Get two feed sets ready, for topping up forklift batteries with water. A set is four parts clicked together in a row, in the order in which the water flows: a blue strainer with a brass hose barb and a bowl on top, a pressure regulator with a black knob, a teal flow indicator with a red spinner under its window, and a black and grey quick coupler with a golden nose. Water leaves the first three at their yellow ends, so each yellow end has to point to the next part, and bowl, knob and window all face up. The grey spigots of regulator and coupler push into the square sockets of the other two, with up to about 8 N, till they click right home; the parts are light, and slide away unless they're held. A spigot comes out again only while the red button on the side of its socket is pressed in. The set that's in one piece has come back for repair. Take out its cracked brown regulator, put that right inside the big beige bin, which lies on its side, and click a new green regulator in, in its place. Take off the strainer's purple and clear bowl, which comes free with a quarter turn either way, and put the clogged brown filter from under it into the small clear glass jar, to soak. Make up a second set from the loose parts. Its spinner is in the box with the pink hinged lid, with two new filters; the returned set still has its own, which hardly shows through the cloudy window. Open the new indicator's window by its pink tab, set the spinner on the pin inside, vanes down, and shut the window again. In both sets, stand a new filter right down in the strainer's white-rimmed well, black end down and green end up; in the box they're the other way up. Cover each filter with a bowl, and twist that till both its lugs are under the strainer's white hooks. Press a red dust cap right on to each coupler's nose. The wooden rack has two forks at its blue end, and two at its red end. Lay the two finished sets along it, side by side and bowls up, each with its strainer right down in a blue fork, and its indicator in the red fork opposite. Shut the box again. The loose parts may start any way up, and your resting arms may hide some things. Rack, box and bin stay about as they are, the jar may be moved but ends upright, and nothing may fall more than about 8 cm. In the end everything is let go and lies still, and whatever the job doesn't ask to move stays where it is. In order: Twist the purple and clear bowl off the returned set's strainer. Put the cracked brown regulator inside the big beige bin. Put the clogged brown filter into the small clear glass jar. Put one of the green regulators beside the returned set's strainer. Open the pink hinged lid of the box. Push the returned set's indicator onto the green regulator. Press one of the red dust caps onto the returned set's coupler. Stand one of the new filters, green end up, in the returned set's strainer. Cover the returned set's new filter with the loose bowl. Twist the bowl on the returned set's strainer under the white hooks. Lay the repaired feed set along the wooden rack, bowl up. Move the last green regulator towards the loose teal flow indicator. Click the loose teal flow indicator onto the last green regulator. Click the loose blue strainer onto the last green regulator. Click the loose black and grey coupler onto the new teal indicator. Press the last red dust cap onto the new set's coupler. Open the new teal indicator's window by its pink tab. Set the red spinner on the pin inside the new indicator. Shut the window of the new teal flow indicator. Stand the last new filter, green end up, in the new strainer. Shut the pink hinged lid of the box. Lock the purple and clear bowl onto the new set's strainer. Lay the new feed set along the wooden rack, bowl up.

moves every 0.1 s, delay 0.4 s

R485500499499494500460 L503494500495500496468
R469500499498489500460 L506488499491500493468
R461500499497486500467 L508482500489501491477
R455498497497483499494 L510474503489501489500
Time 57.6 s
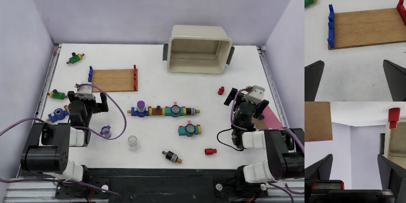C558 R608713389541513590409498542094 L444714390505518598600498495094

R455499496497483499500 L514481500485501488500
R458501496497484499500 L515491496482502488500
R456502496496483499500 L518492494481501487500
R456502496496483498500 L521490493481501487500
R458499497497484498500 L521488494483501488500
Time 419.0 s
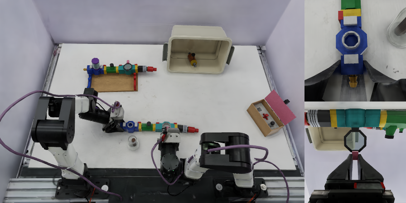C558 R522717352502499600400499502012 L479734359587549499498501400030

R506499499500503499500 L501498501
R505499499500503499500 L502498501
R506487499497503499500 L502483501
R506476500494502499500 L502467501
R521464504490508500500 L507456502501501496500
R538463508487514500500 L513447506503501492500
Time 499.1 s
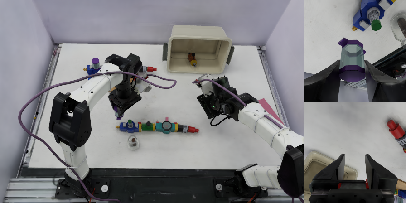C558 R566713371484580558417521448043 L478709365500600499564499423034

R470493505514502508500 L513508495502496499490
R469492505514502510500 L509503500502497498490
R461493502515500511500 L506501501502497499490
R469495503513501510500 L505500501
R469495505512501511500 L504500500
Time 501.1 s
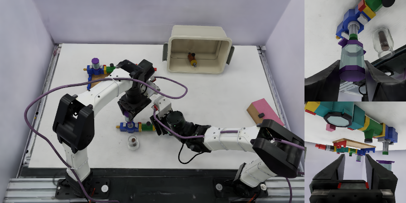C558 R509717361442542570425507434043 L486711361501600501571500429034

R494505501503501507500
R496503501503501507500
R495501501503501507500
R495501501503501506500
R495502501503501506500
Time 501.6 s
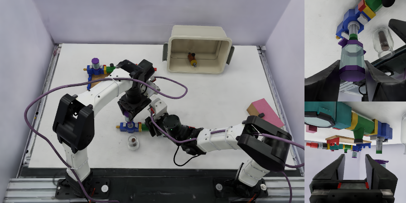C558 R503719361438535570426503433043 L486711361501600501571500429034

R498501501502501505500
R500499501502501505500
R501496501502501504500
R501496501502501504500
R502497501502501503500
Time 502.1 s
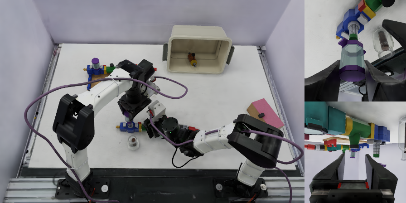C558 R501722360436532570427502432043 L486711361501600501571500429034

R502497501501501503500
R502498501501501503500
R501498502
R501498502
hold
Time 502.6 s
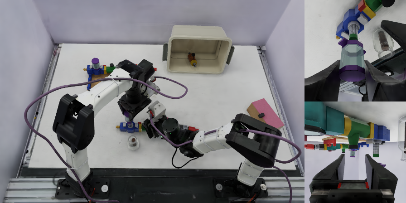C558 R501721360435530570427501432043 L486711361501600501571500429034

R502501501
R502502501
R502502501
R501501501
hold
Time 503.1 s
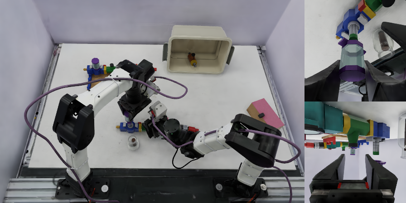C558 R500720361435528570427499432043 L486711361501600501571500429034

R501507500
R501513500
R501515500
R500511501
R499504502
R498501502
R498503501
R499506501
R499506501
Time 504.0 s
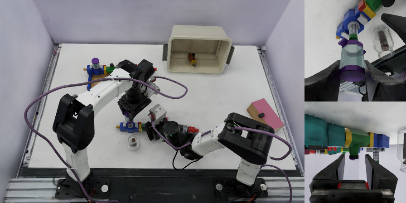C558 R501726360435531570427500432043 L486711361501600501571500429034

R500501502
R499498501
R499495501
R499496501
R500497501
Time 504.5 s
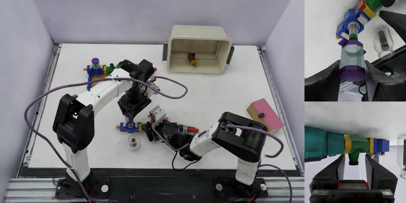C558 R501729360435530570427500432043 L486711361501600501571500429034

R500497501
R500498501
hold
hold
hold
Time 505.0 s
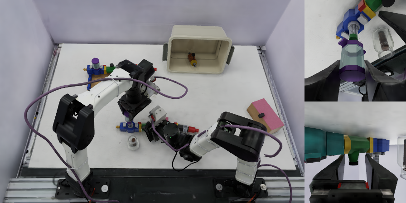C558 R501729360435529570427499432043 L486711361501600501571500429034

hold
R500500500500501499460
R500499500500501499460
R500500500500501499470
R500500500500500499480
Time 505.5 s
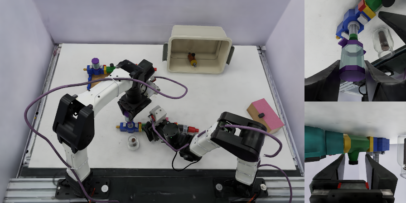C558 R501729360435528570427499432043 L486711361501600501571500429034

R500500500500500499480
R500500500500500499480
hold
hold
hold
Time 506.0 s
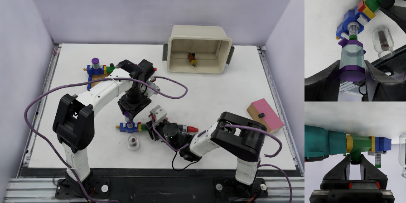C558 R501729361436528571426499433021 L486711361501600501571500429034

hold
L500503500
L500506500
L500507500
L501507502
L502508503
L503507504
L503507504502500498490
L503507505503500498490
L503507505503500498490
L503507505502500498490
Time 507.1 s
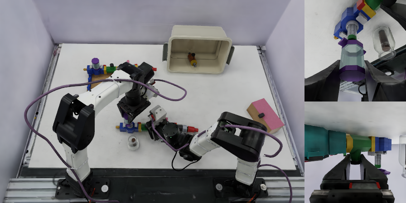C558 R501729361436529571426499433021 L485714359500600499571500429034

L503510505
L503511504
L502514504
L500500500
hold
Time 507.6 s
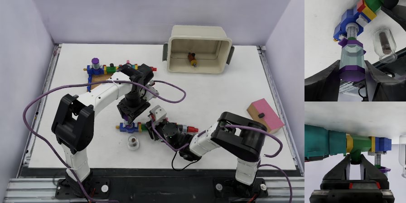C558 R501729361436529571426500433021 L485715360501600501570500429034

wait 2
L501494501
L501487501
L503483503
L505481507
L505489507
L504499504
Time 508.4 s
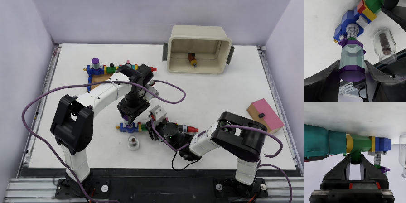C558 R501729361436529571426500433021 L485715359501600501570500429034

L502507502
L502508502
L501508502
L501508501
L501508501
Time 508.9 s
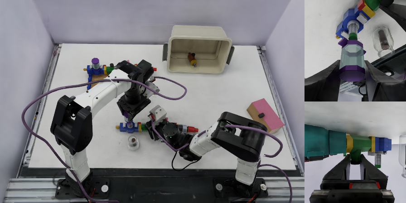C558 R501729361436529571426500433021 L486710360502600502570500429034

L502508501
L502507501
L502506502
L502506502
L501505502
L501503501
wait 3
